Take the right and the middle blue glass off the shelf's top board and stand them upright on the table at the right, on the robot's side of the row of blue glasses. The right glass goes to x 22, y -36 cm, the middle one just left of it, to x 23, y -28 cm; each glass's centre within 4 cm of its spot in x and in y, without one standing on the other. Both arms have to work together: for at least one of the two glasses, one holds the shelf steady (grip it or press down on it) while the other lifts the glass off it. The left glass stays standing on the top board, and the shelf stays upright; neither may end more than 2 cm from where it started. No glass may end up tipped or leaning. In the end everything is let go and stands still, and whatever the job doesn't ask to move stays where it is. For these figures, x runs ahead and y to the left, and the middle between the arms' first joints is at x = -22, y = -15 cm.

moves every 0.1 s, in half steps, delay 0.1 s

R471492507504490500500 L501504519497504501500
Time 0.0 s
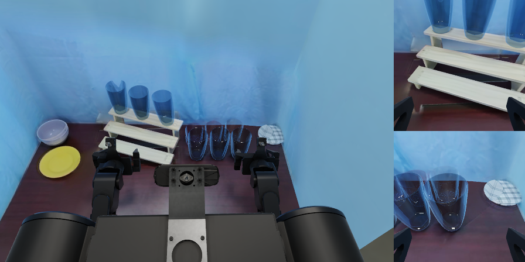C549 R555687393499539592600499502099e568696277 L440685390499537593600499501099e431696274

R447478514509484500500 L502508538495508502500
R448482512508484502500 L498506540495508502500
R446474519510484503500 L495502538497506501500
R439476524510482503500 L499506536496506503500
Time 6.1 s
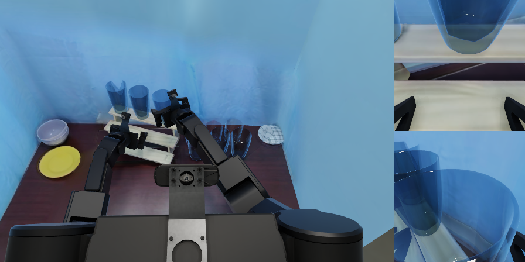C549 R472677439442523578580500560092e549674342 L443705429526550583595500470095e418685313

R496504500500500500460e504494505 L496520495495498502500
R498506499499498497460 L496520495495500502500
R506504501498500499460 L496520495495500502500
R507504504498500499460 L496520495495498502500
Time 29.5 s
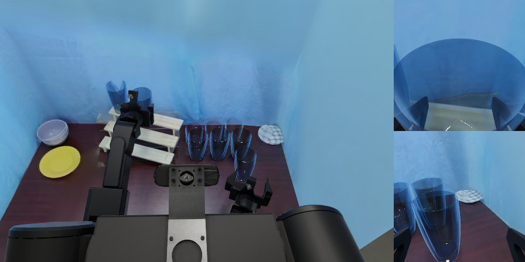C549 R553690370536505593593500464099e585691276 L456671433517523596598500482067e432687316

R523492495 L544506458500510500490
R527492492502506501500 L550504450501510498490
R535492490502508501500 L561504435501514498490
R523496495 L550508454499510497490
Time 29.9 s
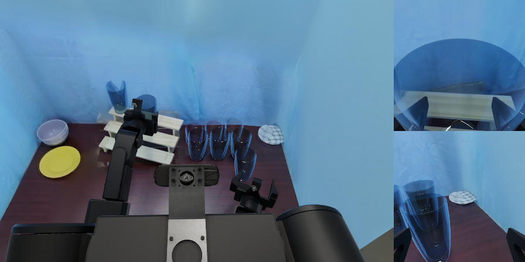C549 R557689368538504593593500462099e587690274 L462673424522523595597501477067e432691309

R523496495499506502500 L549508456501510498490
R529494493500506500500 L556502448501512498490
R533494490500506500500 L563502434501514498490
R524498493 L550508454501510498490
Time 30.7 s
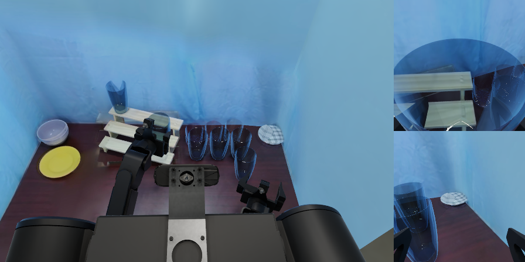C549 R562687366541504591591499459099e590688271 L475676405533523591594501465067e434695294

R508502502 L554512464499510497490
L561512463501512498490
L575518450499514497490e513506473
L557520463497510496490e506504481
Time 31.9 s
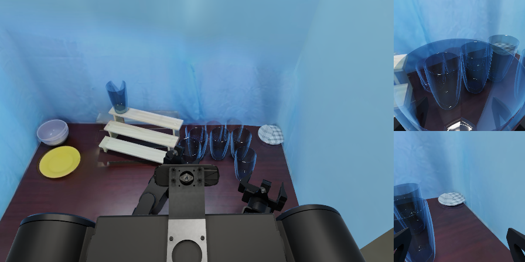C549 R563687366542504591591500458099e589688270 L503689388550523583586501448067e439697284

L560520508498506499490
L572518514501508498490
L591528513499510497490e537498545
L565520506498506499490e518496537
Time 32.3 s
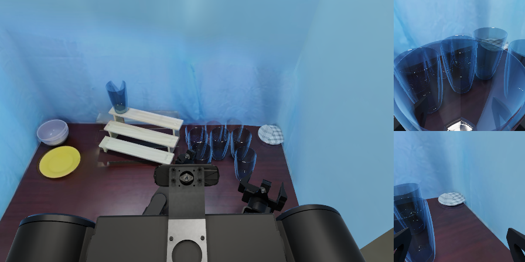C549 R563687366542504591591500458099e589688270 L512695389553523581584501445067e442697287

L561524509497508501490
L569528515500506500490
L562522516
L553520504496506498490
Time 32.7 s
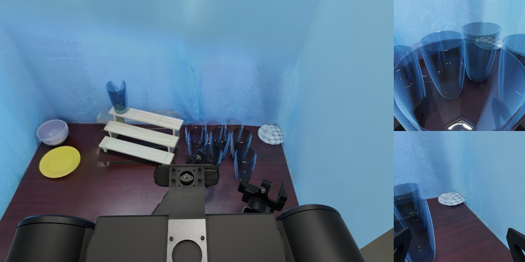C549 R563687366542504591591500458099e589688270 L521700392555524580582501443067e445696293

L537522504e504494530
L529526505e497494530
L527524501503506504490
L512528500
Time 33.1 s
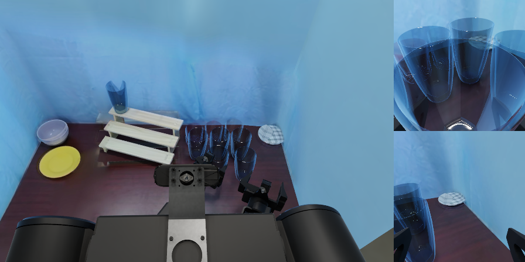C549 R563687366542504591591500458099e589688270 L526704392556523579582499442067e447696297

L507530499
L510518499498502504528e491496516
L510508499499502502528e494496515
L512502500501504503524
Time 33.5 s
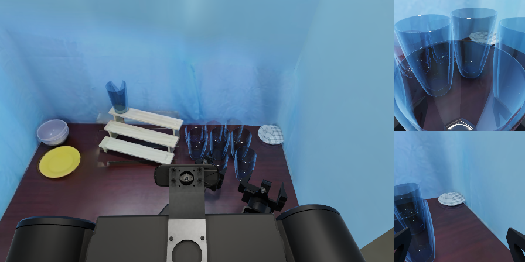C549 R563687366542504591591500458099e589688270 L526707392556523580582499443079e446696297

L508508498498502504506
L509510496
L509508496
L508508498
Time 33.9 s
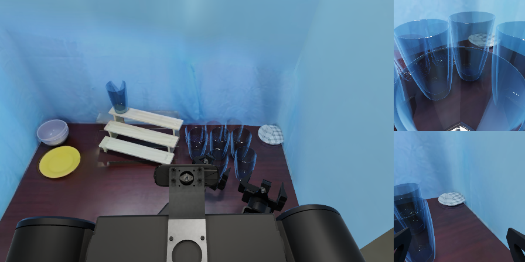C549 R563687366542504591591500458099e589688270 L527706393556522579582499442093e446695298

L490498476
L474488456
L461472442
L462474440
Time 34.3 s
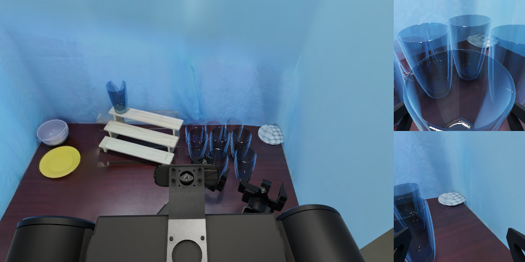C549 R563687366542504591591500458099e589688270 L524704389557523579581500442093e443696296

L470466451
L481472469
L486476476
L487482477e480498487
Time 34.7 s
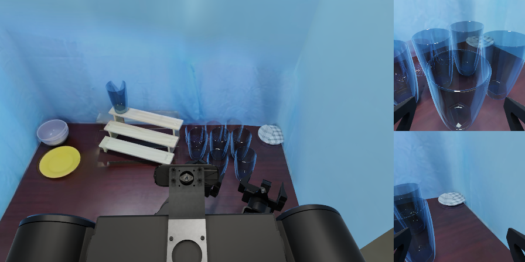C549 R563687366542504591591500458099e589688270 L520698382557523579581500441093e438696289

L486482479e480498487
L491486479
L492490482
L493494483
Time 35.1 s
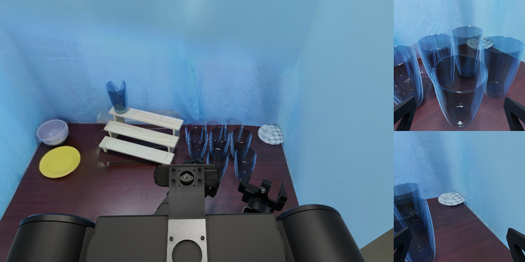C549 R563687366542504591591500458099e589688270 L518694380557522579581501442094e436696288

L491496484
L491496484
L491494484
L493500487
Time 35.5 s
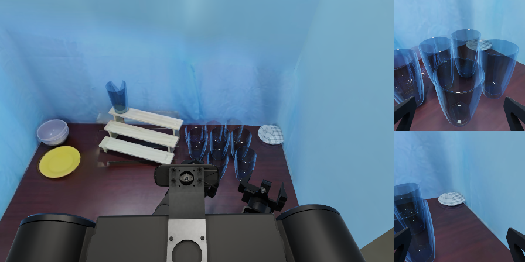C549 R563687366542504591591500458099e589688270 L517692378557522579581501441094e435696287

L496504491
L495510493
L496510491
L496510491
L495510493
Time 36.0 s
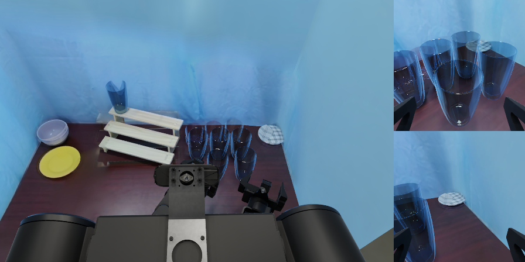C549 R563687366542504591591500458099e589688270 L517691377557522579581501441094e435696287

L496508495
L498502499
hold
hold
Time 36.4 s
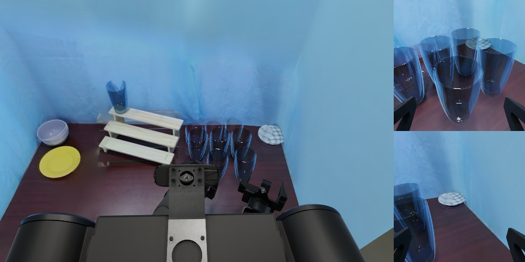C549 R563687366542504591591500458099e589688270 L516692377557523579581500441094e434696286

hold
hold
hold
hold
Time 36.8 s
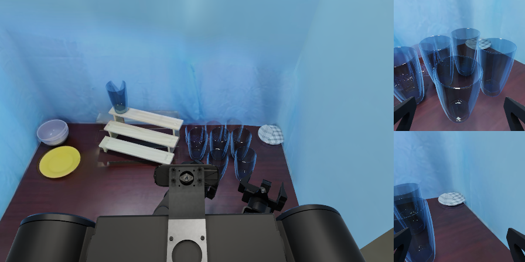C549 R563687366542504591591500458099e589688270 L516692377557523579581500441094e434696286

hold
hold
hold
hold
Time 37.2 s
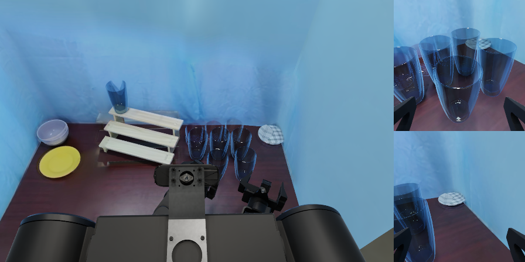C549 R563687366542504591591500458099e589688270 L516692377557523579581500442094e434696286

hold
hold
